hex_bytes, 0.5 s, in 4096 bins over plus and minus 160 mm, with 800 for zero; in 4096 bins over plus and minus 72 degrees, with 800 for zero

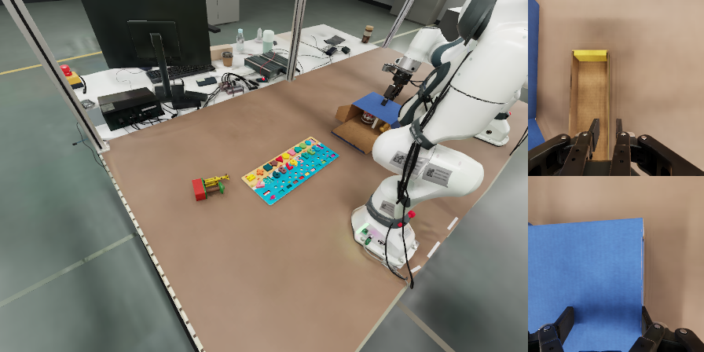R 690 635 1113, -17 97 -15, 73 23 65, 80. L 721 689 817, 18 97 15, 65 0 -76, 24. Camera 752, 6 75 66, 100 -8 0

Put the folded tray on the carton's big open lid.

80080080080080080016A7EC80590680B8037F4BB5
